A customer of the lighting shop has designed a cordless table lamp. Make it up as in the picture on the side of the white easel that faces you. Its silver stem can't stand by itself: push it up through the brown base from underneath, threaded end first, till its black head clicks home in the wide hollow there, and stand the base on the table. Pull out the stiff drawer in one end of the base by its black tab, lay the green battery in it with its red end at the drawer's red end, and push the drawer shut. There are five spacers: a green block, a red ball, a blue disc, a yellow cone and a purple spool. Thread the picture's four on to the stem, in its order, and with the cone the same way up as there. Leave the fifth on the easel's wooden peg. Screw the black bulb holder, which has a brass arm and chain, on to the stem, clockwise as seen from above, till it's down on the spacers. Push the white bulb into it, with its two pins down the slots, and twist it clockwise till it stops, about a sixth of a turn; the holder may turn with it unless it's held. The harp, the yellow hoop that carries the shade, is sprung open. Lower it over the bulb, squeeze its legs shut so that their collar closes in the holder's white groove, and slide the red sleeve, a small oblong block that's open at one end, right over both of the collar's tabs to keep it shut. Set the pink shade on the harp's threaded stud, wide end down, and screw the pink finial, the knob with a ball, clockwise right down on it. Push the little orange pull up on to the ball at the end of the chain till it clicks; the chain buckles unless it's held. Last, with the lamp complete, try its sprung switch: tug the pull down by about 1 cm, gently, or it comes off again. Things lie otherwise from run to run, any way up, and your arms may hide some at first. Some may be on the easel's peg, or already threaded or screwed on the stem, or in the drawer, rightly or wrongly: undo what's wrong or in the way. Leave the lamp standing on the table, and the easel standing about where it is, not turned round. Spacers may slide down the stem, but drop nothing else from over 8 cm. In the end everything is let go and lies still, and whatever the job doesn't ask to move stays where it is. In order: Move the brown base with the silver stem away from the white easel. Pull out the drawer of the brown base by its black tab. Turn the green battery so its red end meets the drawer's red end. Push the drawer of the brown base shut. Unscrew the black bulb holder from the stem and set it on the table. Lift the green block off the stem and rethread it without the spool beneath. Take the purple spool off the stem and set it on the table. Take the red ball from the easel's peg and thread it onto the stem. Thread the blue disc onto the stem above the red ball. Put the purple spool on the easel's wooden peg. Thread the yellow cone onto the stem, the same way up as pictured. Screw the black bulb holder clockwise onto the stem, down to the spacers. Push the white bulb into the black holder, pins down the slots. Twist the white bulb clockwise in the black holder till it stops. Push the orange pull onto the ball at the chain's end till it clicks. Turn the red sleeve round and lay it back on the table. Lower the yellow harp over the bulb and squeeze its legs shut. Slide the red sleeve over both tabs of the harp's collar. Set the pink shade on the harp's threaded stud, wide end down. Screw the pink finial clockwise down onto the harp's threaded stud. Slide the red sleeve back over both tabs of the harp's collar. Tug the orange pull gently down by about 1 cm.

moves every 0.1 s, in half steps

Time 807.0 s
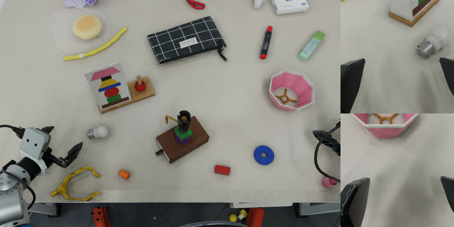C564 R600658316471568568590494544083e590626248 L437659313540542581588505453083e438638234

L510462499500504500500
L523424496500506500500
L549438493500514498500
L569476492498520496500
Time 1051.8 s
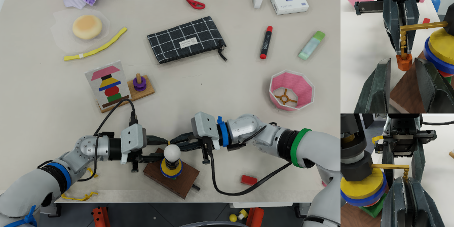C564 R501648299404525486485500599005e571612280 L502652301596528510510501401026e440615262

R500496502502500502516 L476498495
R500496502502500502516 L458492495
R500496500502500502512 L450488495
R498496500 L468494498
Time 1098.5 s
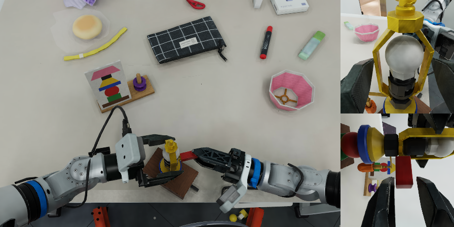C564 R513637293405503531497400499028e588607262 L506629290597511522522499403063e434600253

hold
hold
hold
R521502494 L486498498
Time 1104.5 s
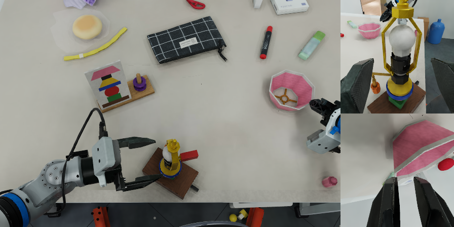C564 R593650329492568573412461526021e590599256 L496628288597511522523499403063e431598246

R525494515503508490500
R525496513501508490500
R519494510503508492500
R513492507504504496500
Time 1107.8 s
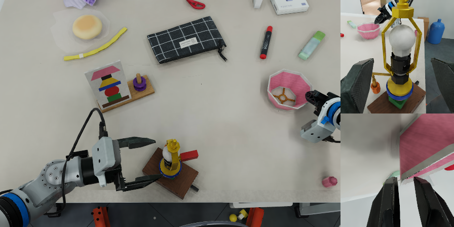C564 R595655337497567575410465527021e586605265 L496628288597511522523499403063e431598246

R514520520
R504518517
R510508505
R508502497498504500479
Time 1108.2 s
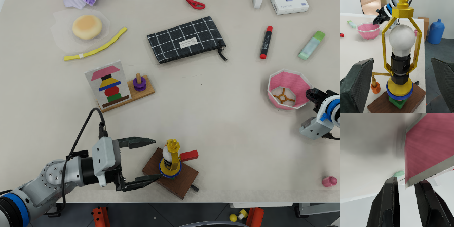C564 R596657340498566575410465528015e585607268 L496628288597511522523499403063e431598246

R500504496498502500479
R500504496498502500492
R500506496
R502506496
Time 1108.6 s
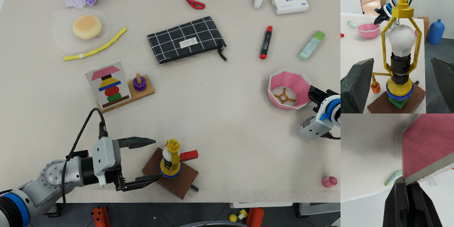C564 R596656340497566575411465528003e585606267 L496628288597511522523499403063e431598246

R502506496
R500476496
R500446496
R498422496
R492420497
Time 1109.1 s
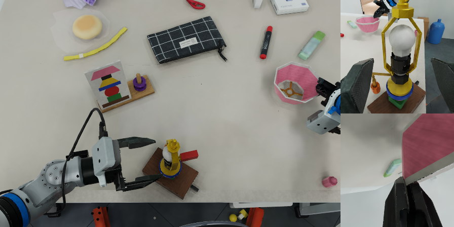C564 R597646340499566575411465530003e586602266 L496628288597511522523499403063e431598246

R494452495
R494482495
R494502497
R496498500
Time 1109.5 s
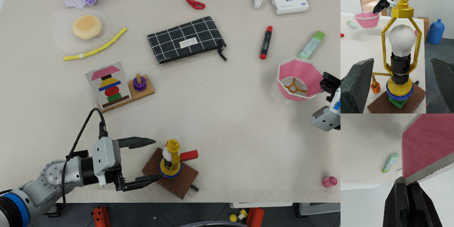C564 R596642339499567574411466530003e586600265 L496628288597511522523499403063e431598246

R496498502
R498498502
R496498502
R496498502
R496498502
R498498502
R498498502
hold
R498498502
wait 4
R463500492492500521498 L474494539504486496519
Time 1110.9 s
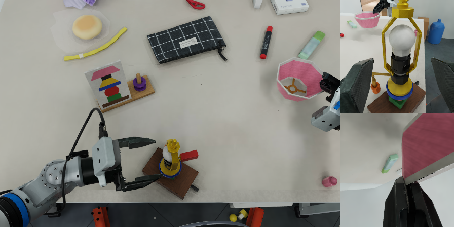C564 R596642339498568574411465530003e586600265 L496628288597511523523499403067e431599247

R427502484481502542498 L449490579511474495519
R398504477474502557498 L459486618513462489511
R392504474471502561498 L488484631513458487500
R388504472471500563498 L528486632510458483500
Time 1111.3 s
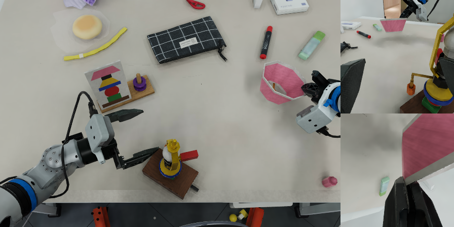C564 R582644336480574564425446539003e586600265 L492628306591505541541502409082e433602253

R390502472471498563498 L548486628508458483500
R393504470469498563498 L537486585506472487500
R394500472469496563498 L509486543505484494500
R400496475469498563498 L492486517504492498500
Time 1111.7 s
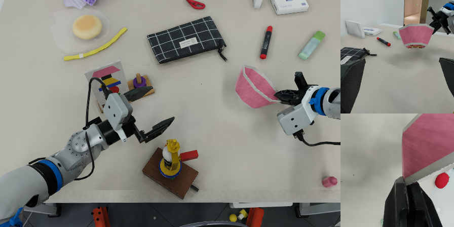C564 R567645331457574552444433549003e585601267 L498627318584499554554500416082e438606261

R404492475469498561498 L499490508
R408492476469498561498 L499490506
R410492476467498561498 L499490506
R410490476467496561498 L502488504
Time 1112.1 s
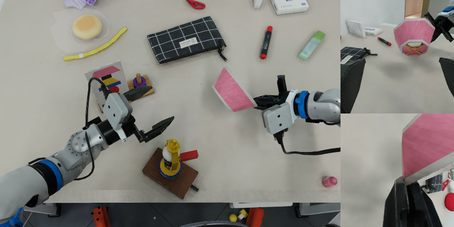C564 R549646327430561536470429564003e583607270 L497627319584499554554500416082e438606261

R418486479469498561498e489544511 L502488504
R420486479469496561498e487548509 L502488504
R419478485471496561498 L499488506
R419470487471496561498 L499488506
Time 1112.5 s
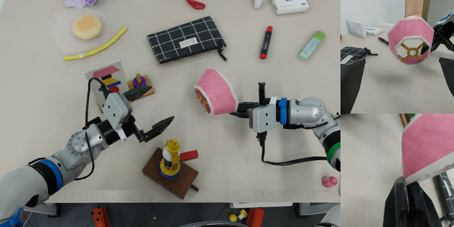C564 R536647323413544524489436576003e580614272 L497627319584499555555500416082e438606261

R427474486469498561498 L500488504
R429476486467498561498 L502490504
R429478484467496561498 L502490504
R431478484467496559498 L502490504
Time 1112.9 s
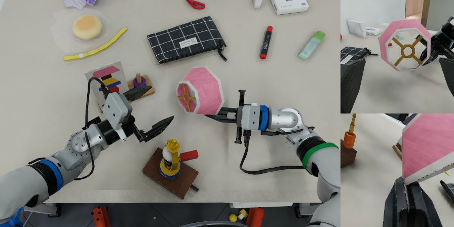C564 R521646319402512515508454589003e574623274 L497627319584499555555500416082e438606261

R435478485467496559498 L502488504
R437478487468496557498 L502488504
R439478485467496559498 L502490502
R465484492480500538498 L502492502
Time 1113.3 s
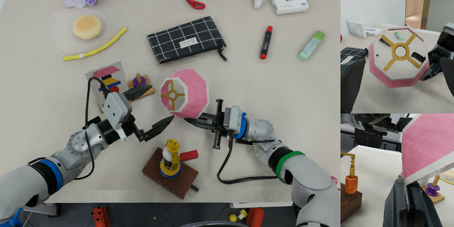C564 R510644316402486512516475596003e568631274 L497627319584499555555500416082e438606261

R488488499490502519498 L502492502
R502492502 L502492502
R498494500 L502492502
R498494498 L502492502
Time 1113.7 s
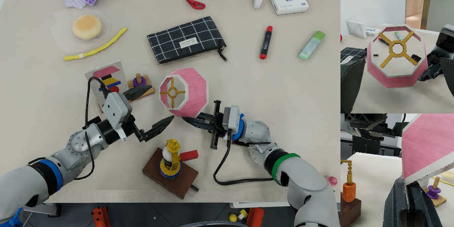C564 R509643316403480515519480596003e566633273 L497627319584499555555500416082e438606261

R496494496 L502492502
R496494496 L502492502
R496494496 L502492502
R498496496 L502492502
R498496496 L502494502
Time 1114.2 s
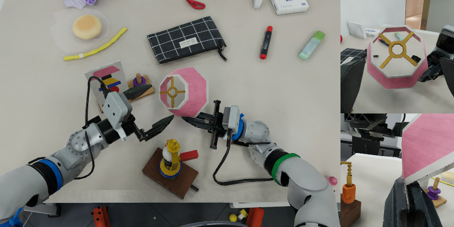C564 R509643316403479515519480596003e566633273 L497626319584498555555500416082e438606261

R498496496
R498496498
R498498498
hold
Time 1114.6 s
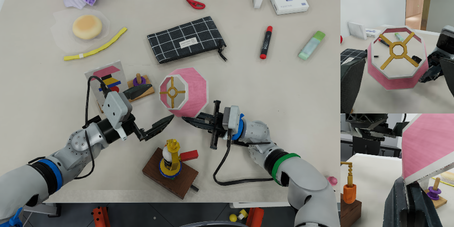C564 R509643316403479515519480596003e566633273 L497626319584498555555501416082e438606261

hold
hold
R498496498
hold
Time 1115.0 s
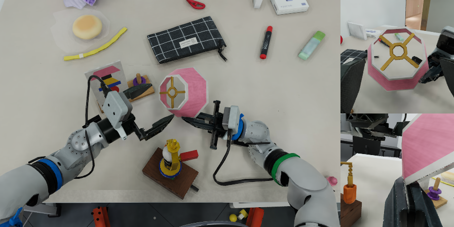C564 R509643316403479514519480596003e566633273 L498626319584498555555501416082e439606261

hold
hold
hold
hold
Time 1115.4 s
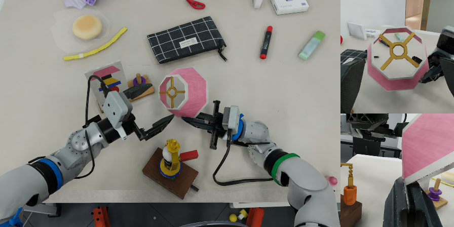C564 R508642316403478514519481596003e566633273 L498626319584498555555501416082e439606261

hold
L507500509498498498500
L514500516496494496500
L518500518494494495500
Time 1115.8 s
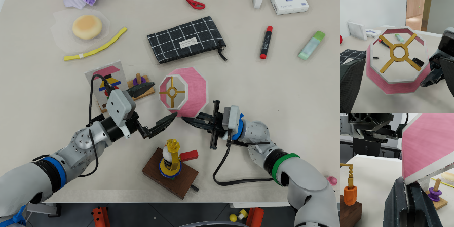C564 R508642316403478514519480596003e566633273 L500626321583498556556499417082e440606262

L512500517496494498500
L509500513496496498500
L509500511
L511498511
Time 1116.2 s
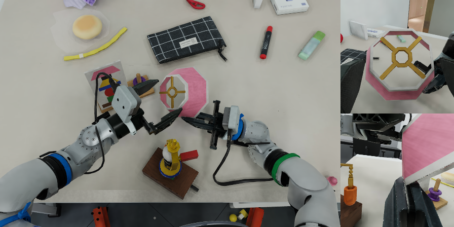C564 R508642316403478514519480596003e566633273 L502626323582498557557497418082e441607264

L513498511
L509498511
L503500506
hold
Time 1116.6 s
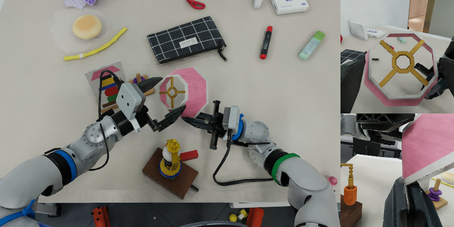C564 R508642316403478514519480596003e566633273 L503626324582498558558497418082e443607265

L500498502502498500460
L500498500500498500460
L500498500500498500460
L498498502500498500460
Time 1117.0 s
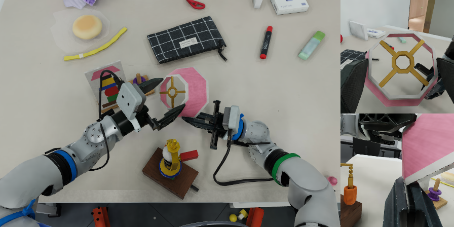C564 R509642316403478514519480596003e566633273 L503626324582498558558497418075e443607265

L496498502502498500460
L498498502
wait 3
R500500500500498500514
R500500500500498500514
R500502500500500500510
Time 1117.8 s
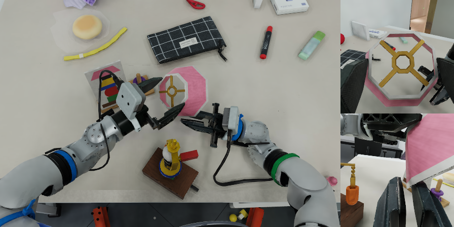C564 R508642315403478513517480596014e566633273 L503626325581497559559497419075e443607265

R502500504
R502500504
hold
hold
R522504498
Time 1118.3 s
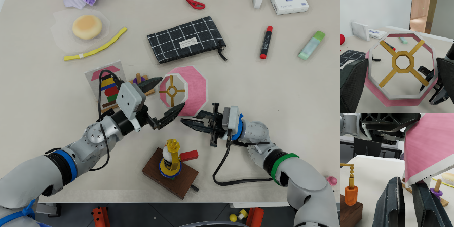C564 R508642315403478514518480596015e566633273 L503626325581497559559497419075e443607265

R537508496
R545508497
R530504501
R528502501
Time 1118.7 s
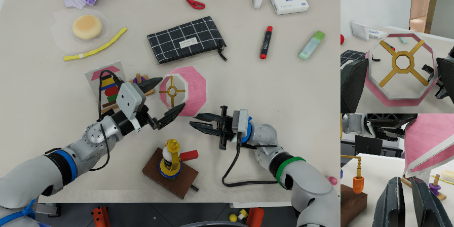C564 R514644314403478513517480597015e568634272 L503626325581497559559497419075e443607265

R526502501
R526504499
R524504501
R524504503
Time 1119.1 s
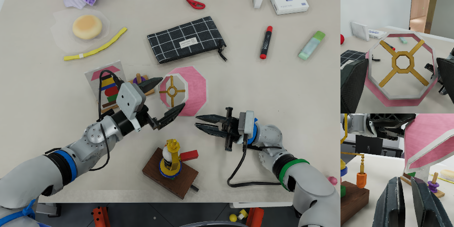C564 R517645313403478513517481597015e569634271 L503626325581497559559497419075e443607265

R524504503
R524504503
R520502502
R514502504
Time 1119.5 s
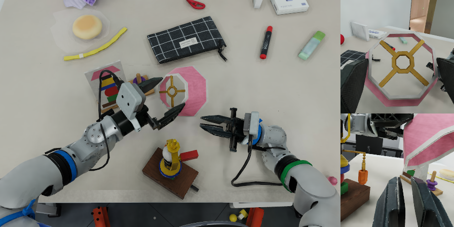C564 R520645313403478513517480596015e570634270 L503626325581497559559497419075e443607265

R508502503
R506502503
R504500500
R506502503
R506502501
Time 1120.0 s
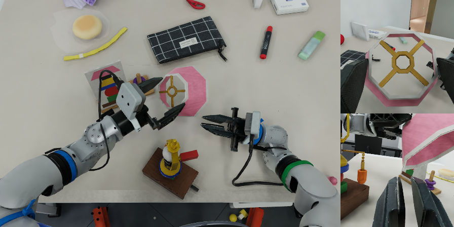C564 R520645313403478513518480596015e570634270 L503626325581497559559497419075e443607265

R504502500
R504502502
R504502502
R504502502
R504500502
R504500502
hold
R504500502
hold
R504502502
R504502502
R504500502
hold
R504500500
R504502500
hold
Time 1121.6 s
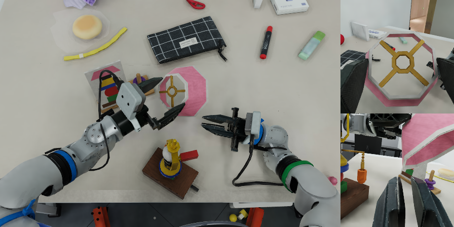C564 R520645313403478514518480596015e570634270 L503626325581497559559497419075e443607265

hold
hold
R531506493497502490524 L505480494499508508490
R560512486492506481524 L507458489500514516490
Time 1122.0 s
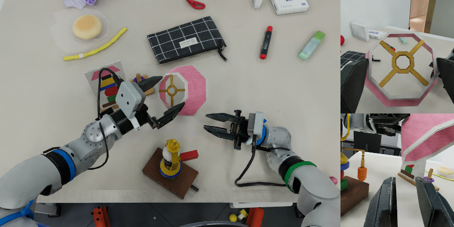C564 R524645313403481516520480596031e572633269 L503623325582499557557500418075e442605265

R575514480488506477514 L512446483500518522490
R567520473485504476500 L517450478495518526490
R569522473483504474500 L517456474491520527490
R563522475485504474500 L513464475491516523490
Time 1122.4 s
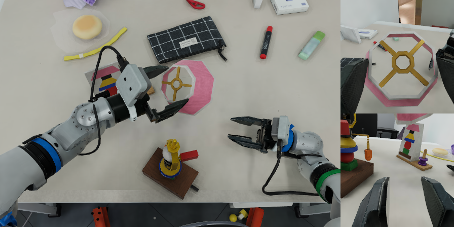C564 R538648310402497522522485596038e583626263 L506613321587511547547508412075e441594262

R563520473483506474500 L511464471489516525490
R566522471483506472500 L512454467491518527490
R559518474485506476500 L511458471493516523490
R559518474485508474500 L510458467491516525490
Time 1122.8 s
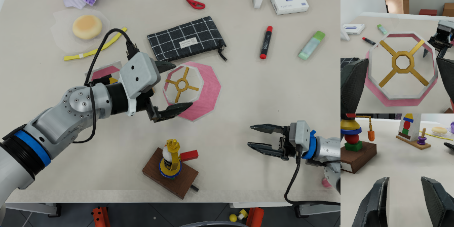C564 R549650306404514525524489597038e588619258 L508605315589527537535512407075e442585259

R566518469481510472500 L508450465491516527490
R557516474485508474500 L505454470491512523490
R553516474485508476500 L504460466487512523490
R560518470483510474500 L505456456485514525490
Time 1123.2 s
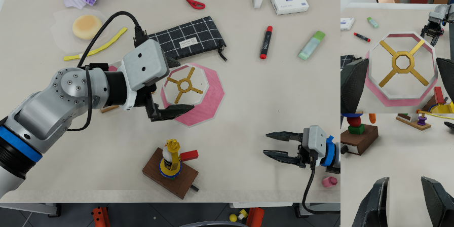C564 R559652301409530528527493596038e591613254 L508596309587541528525513404075e444578257

R559516472483510474500 L505456458487512523490
R560514470483510474500 L493472451483512524490
R568516467481512470500 L482484442481512528490
R557514472485512474500 L483492454485510523490
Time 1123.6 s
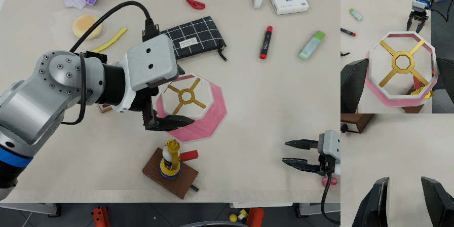C564 R569653296417546530533497595038e593606250 L508590299582555516514509401075e447571253

R558514470483512474500 L479512453483508526490
R566514465481514470500 L474526447481510530490
R560512470483512474500 L479524455483508524490e499496492
R558512466483512474500 L484546478488502515490
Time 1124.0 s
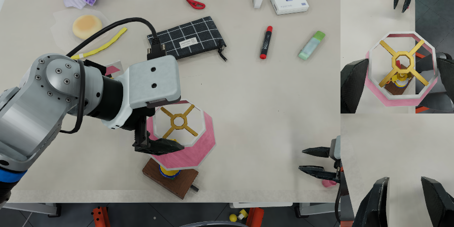C564 R578654292426560531538500592038e593601247 L505593290574567506506502400075e447570251

R566514463481514470500 L493562491493500507490
R560510466485512474500 L496552496
R558512466485512476500 L500550500
R560512466485512474500 L500550504
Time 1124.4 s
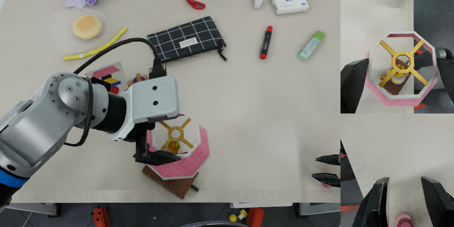C564 R586655287436571530543501590038e592597245 L504601289573569504506500400075e445573251

R568510465483514472500 L500554504
R558510468485512474500 L500534504
R551510471488510479500 L500518504
R545508475490508481500 L499508506
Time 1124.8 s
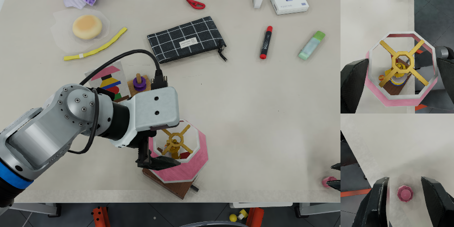C564 R593656284446579528548501588038e592595244 L505606289573568504505500400075e443574252

R539508478492508485500 L498506504
R534504480491508487500 L498506504
R534504480491508487500 L498506504
R534504482493506487500 L497506506
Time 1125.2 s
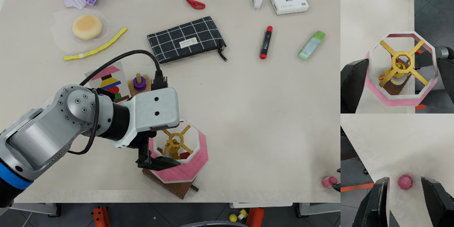C564 R596656282450583527550502587038e592594244 L505606289573568504505501400075e443574252

R534504482493506487500 L497504506
R532502481493506487500 L497504506
R524502485495506489500 L497506506
R522500486495504491500 L497506506
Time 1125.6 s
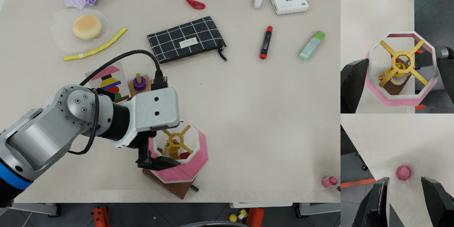C564 R599657281454585527551500586038e592594243 L505606289573568504505501400075e443574252

R515502488495504493500 L497504506
R515502490494504495500 L497504506
R515502490496504496500 L497506506
R513500491496502496500 L497506506
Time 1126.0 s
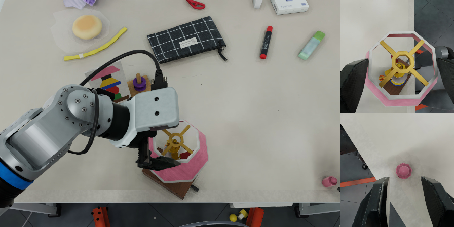C564 R599657281455585527551501586038e592594243 L505606289573568504505501400075e443574252

R513500491496502496500 L497506506
R513500491496504496500 L497504506
R515500492496504496500 L497504506
R515500494498504496500 L497506506
R513500493498504496500 L498506504
